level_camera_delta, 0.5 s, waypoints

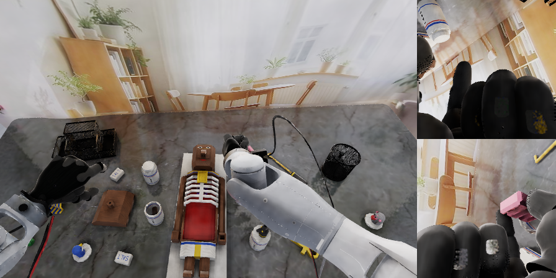R 129 620 486, 63 69 36, 50 -1 -86, 27, tips -14 -132 216, -2 -160 199, -6 -114 116, 1 -118 100, 4 -112 83. L -287 544 333, 39 87 31, 15 -39 91, 35, tips -19 146 197, -9 182 189, -14 134 98, -5 130 90, 3 129 80. Camera 714, 0 75 66, 100 0 0

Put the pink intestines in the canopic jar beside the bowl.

R496514499500500500476t500500500i500500500m500500500 L500500500500500500501t501500500i500499500m500500500l500500500
